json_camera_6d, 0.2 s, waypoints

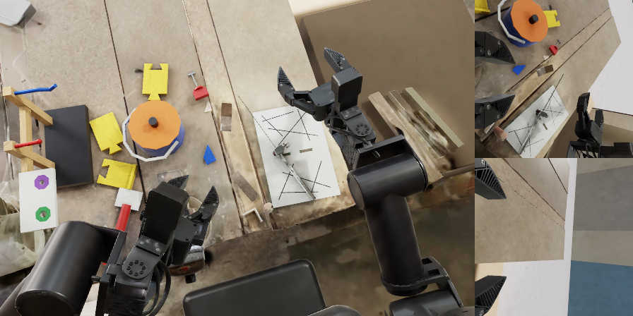R 137 -225 873, -38 -78 49, 92 -39 7, 103. L -73 56 724, 26 -47 84, 92 39 -7, 46. Camera 890, 0 -25 -97
{"right": {"position": [0.137, -0.225, 0.873], "rotation": [-0.136, -0.480, -0.867, 0.917, -0.393, 0.074], "gripper": 0.103}, "left": {"position": [-0.073, 0.056, 0.724], "rotation": [0.292, -0.791, -0.538, 0.919, 0.387, -0.070], "gripper": 0.046}}

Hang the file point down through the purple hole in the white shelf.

{"right": {"position": [0.137, -0.225, 0.873], "rotation": [-0.136, -0.480, -0.867, 0.917, -0.393, 0.074], "gripper": 0.103}, "left": {"position": [-0.048, 0.067, 0.730], "rotation": [0.321, -0.797, -0.512, 0.903, 0.421, -0.090], "gripper": 0.045}}
